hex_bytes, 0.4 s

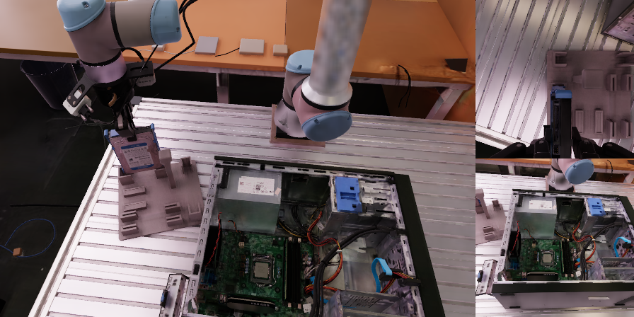R -257 572 529, 1 100 0, 22 0 -98, 27. Camera 756, 0 79 62, 100 0 0

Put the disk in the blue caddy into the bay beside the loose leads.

82A82733D7F57FD87EFFF
